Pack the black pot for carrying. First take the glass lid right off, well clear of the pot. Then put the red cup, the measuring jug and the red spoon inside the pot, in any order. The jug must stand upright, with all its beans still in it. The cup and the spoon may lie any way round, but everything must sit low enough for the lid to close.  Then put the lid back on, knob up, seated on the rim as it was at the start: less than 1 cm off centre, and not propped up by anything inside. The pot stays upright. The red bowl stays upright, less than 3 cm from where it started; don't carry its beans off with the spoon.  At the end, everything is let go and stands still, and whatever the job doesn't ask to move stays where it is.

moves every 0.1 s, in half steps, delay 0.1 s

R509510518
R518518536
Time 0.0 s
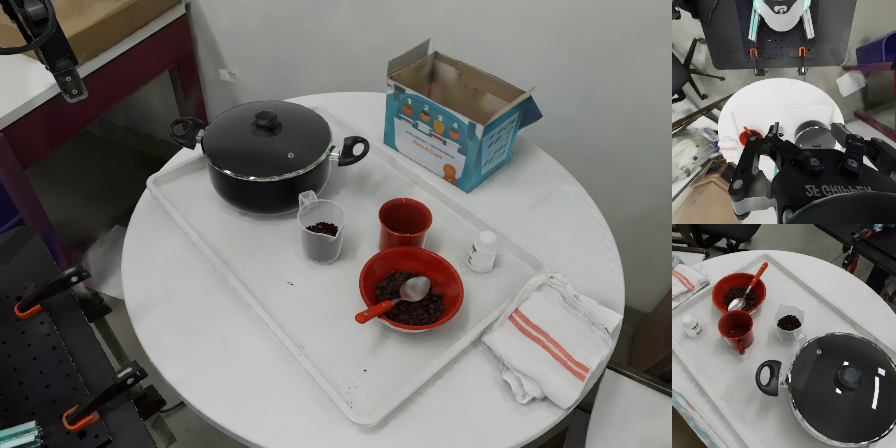C547 R429580373507600505441500580084e339508286

R530532559
R538540577
R539544584
R542542591
R544540594
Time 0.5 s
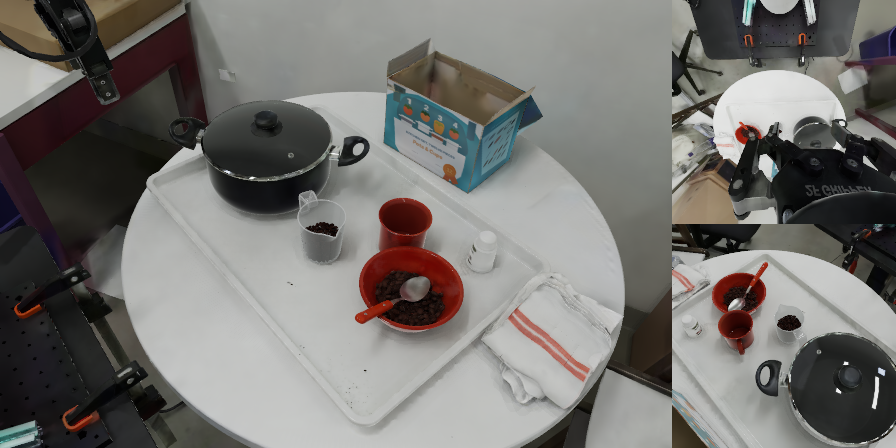C547 R434586381508600505440501580084e346501293

R546538598
R538528582
R538530582500502504500
R541530584
R546534589
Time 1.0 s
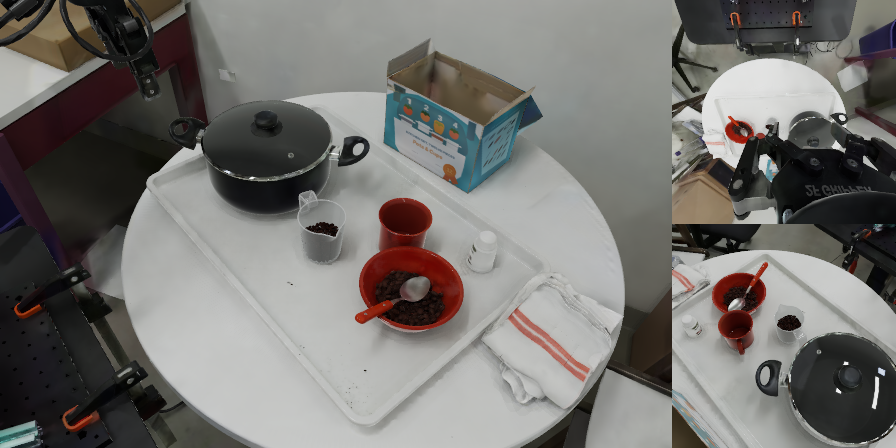C547 R441594396507600505439500579084e361492307

R540528574
R546532575
R551534577498502501500
R557536583
R550530571
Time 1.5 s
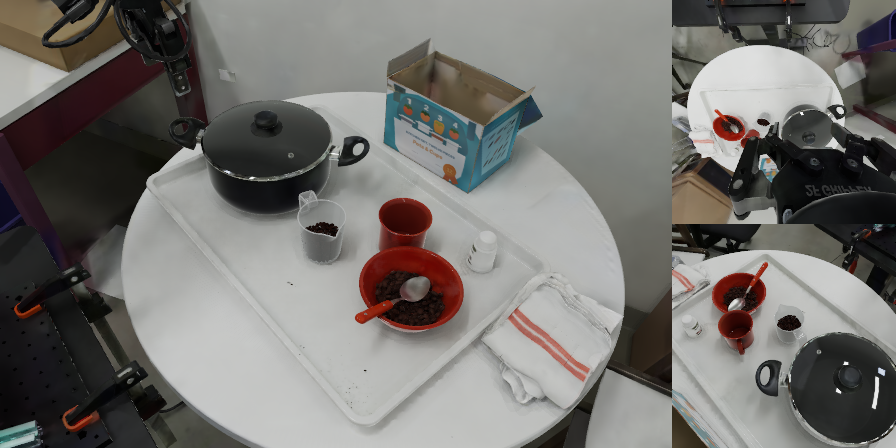C547 R446600407506600506439499579084e372489317

R551534573
R554536578
R557538585499500498500
R548532572
R550534575
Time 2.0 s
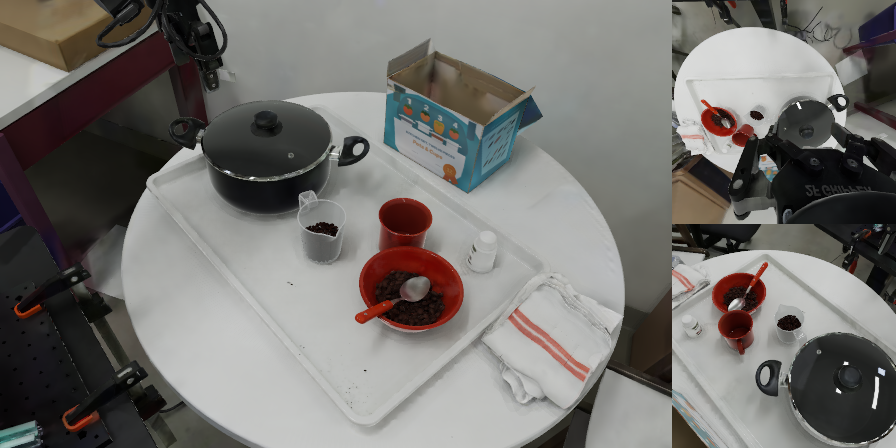C547 R453606419506600505439499579084e385489329

R552534579
R556536586
R547532575
R548534576
R548534576
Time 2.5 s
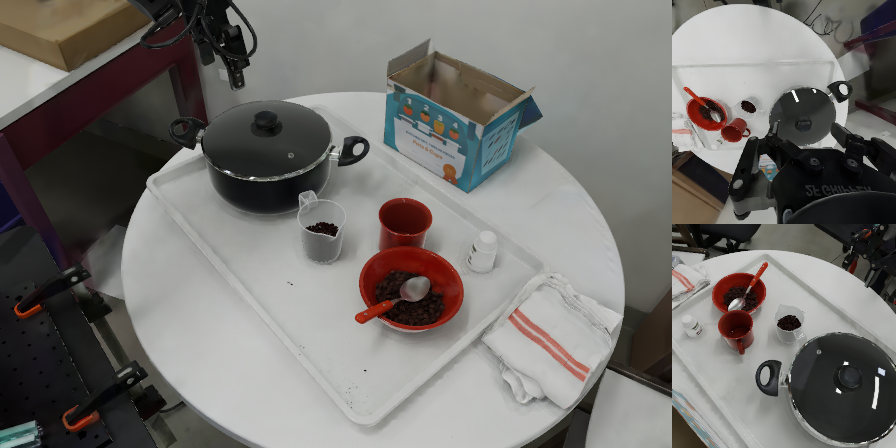C547 R460613432506600505438500579084e398493340

R547532577
R543530575
R533522560
R528518551
R525514544
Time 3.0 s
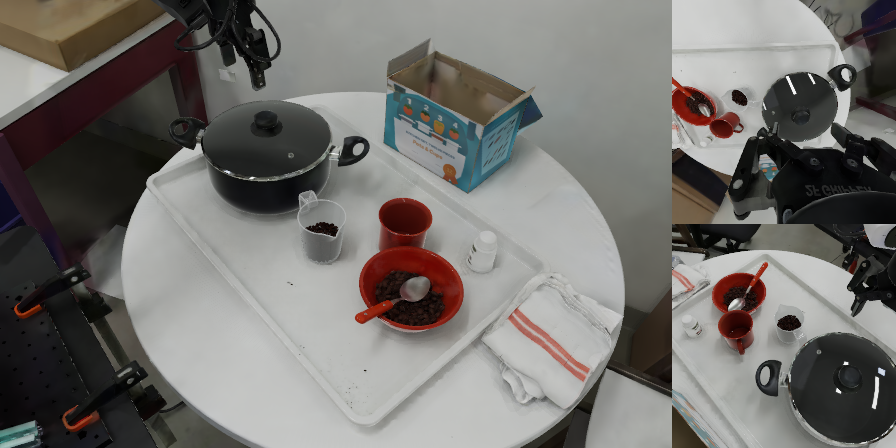C547 R465619441505600505438499579084e406498348

R523510540
R521508536
R519508533
R519508528
R518506527
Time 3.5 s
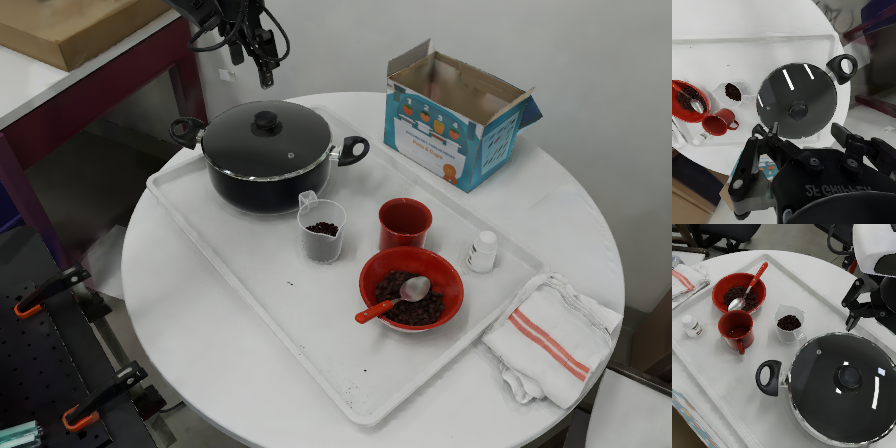C547 R468621446505600506438498579084e410501351

R517506525
R515504521
R513502516
R512500510
R511498508
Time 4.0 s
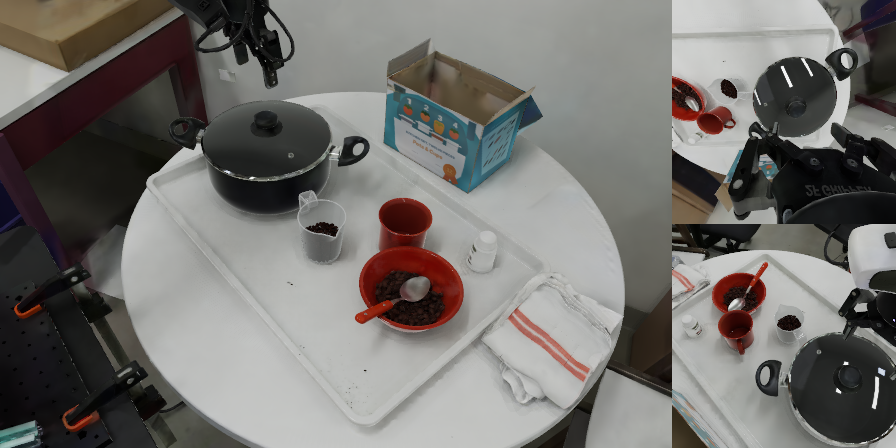C547 R469622449505600506438498579084e412503353

R510496506
R509496504
R505498502
hold
hold
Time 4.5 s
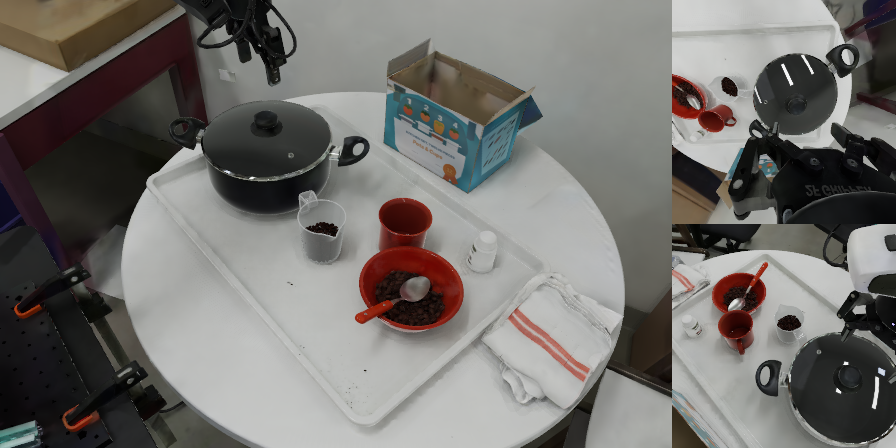C547 R470622450506600506439499579084e412503354

hold
hold
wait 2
R498514496496498505500
R496528497491498509500
R497550499487498518500
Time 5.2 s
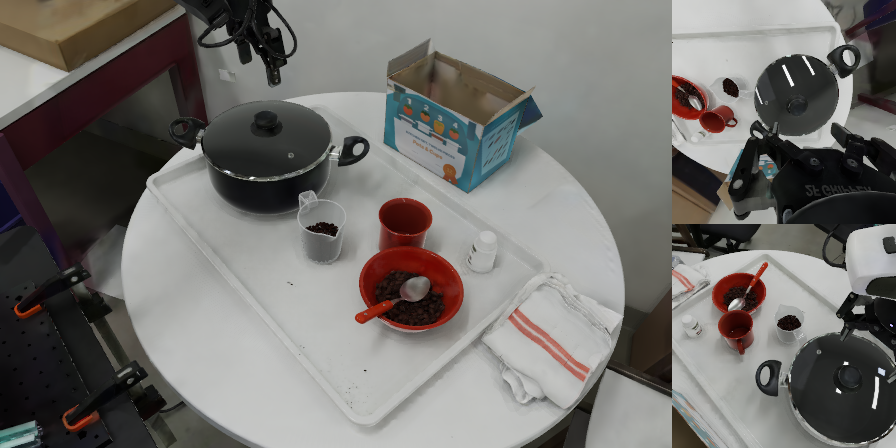C547 R470622449505600504439500579084e413504355

R499566503485498523500
R501572506484498526500
R500572509485498528500
R499566512488496529500
R498558514490496528500
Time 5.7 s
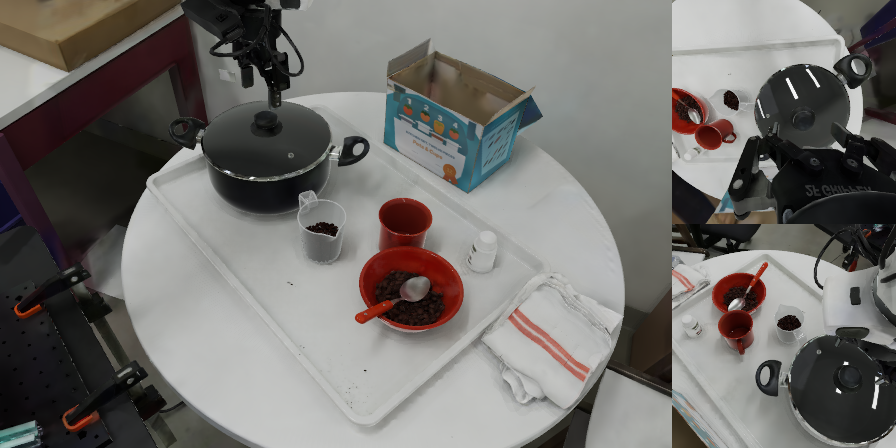C547 R469635446493599490440504580084e420512361

R499548516492496524500
R499540516496498522500
R498532517497498520500
R497524515498496517500
R496516513501496515500
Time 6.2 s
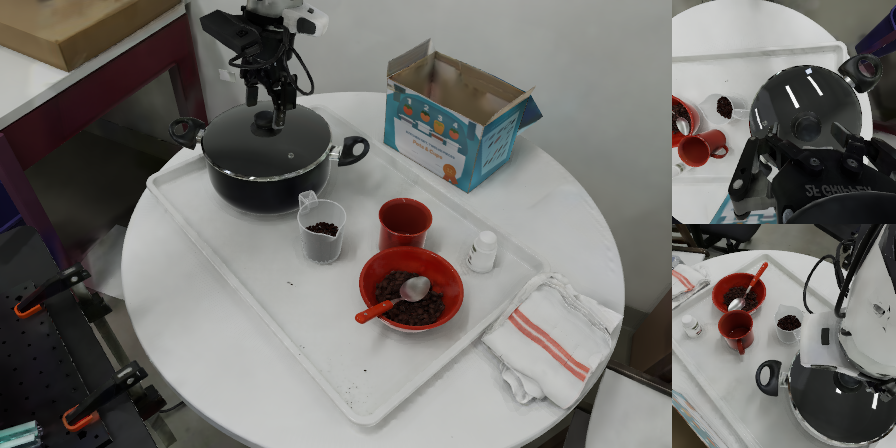C547 R470643446484597483440504580084e425521367

R494510514502496512500
R494504514504498512500
R493500513505498509500
R493498513506498508500
R492496511506496508500
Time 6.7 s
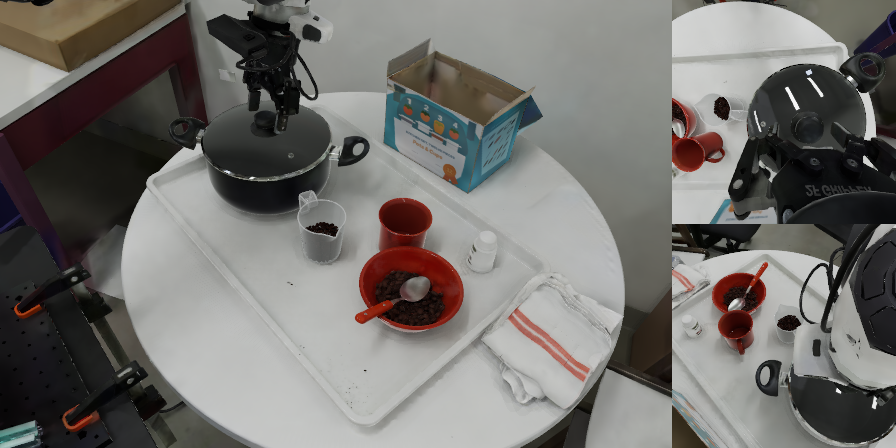C547 R470645447481596481440504580084e427524368

R492496511506496508460
R496498509505498504460
R498500505502498504460
R500500500501500502460
R502502499501500502460
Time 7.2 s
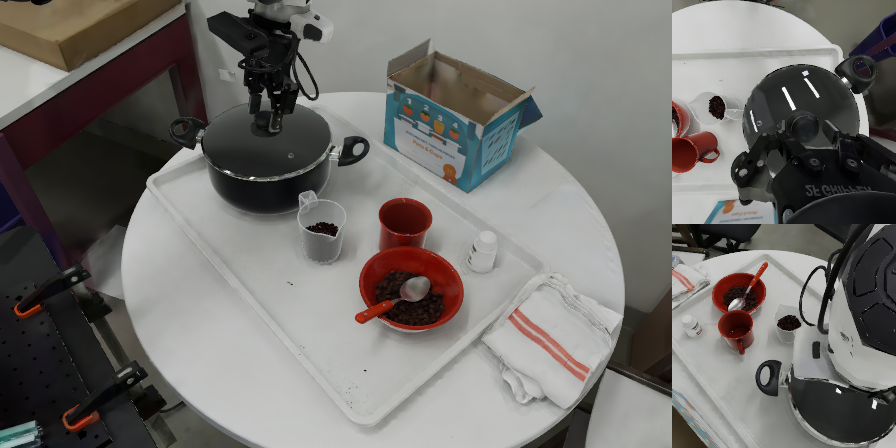C547 R469644448478596483438500579052e427525368

R502500499500500500460
R502500499500500500460
R502500499500500500460
R502500499500500500460
hold
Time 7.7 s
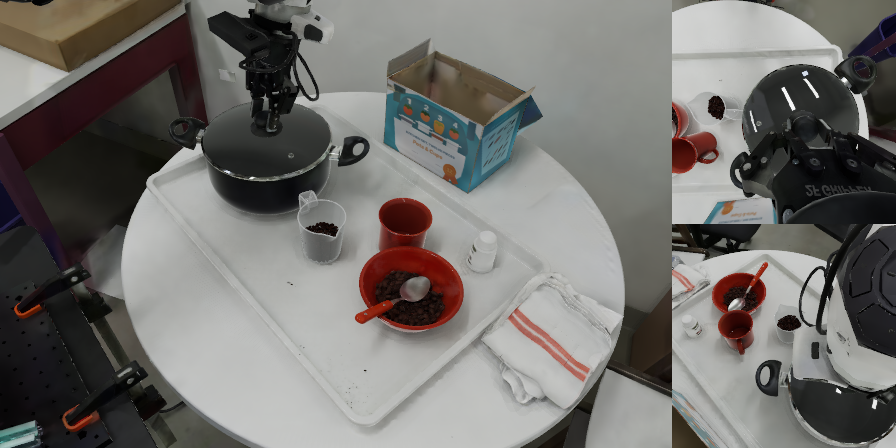C547 R469644448478596483438500579045e427524368

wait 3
R502480499
R502458499
R503420501
R501382502
R492364472503500496490
R479358441503500494490
R466396412505500493490
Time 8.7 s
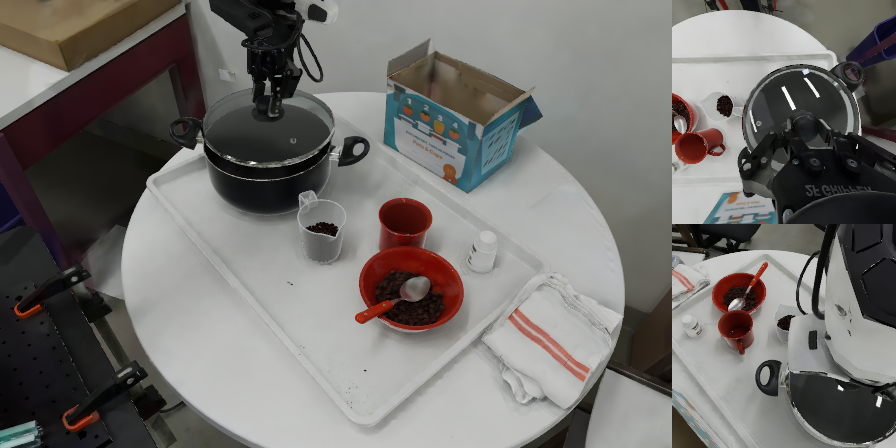C547 R470634448478596483438500579045e426521366

R456438388505500493490
R450472377505500493490
R458490405505502493490
R457494408506502490490
R458494409508502489490
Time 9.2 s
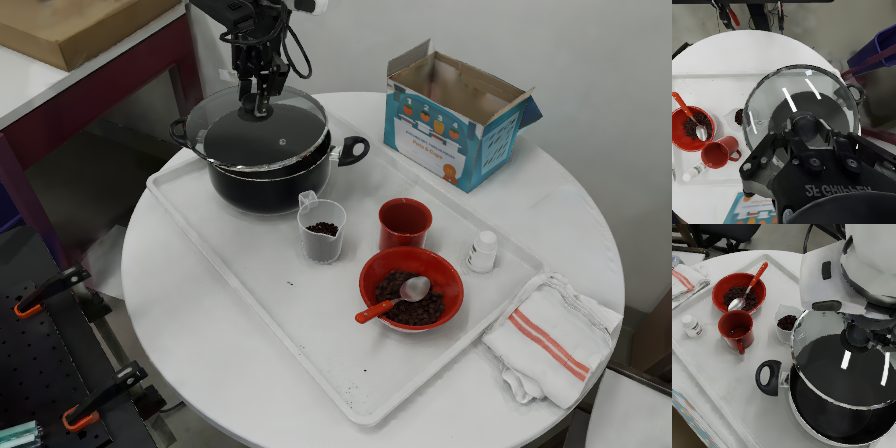C547 R466628432479596484438500579045e418507355

R456492401510500488490
R464484417508500489490
R464484413508500489490
R464484408510500488490
R462488400511500487490
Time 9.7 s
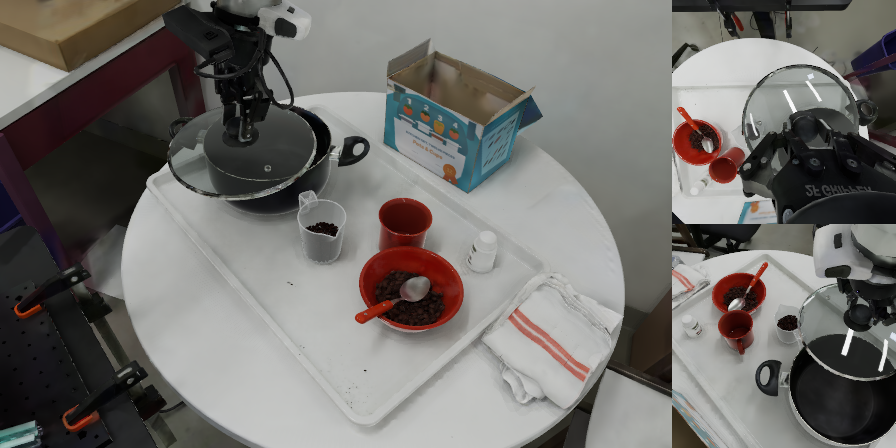C547 R461630419481597486438499579045e412501348

R469486417509502486490
R468486411507502487490
R465488410509502486490
R462490400509500486490
R469488419507500487490
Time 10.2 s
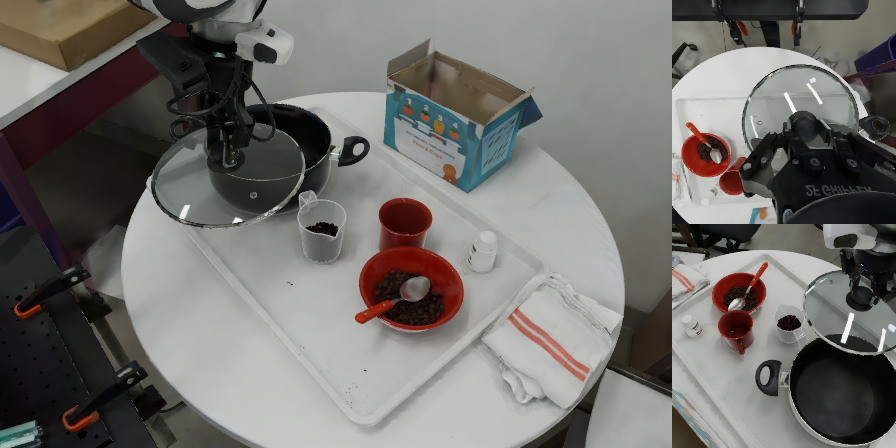C547 R457632407483598489438499579045e406496342

R469488415507500487490
R468488413509500486490
R467492402511500486490
R473490417509500486490
R473500417509500486490
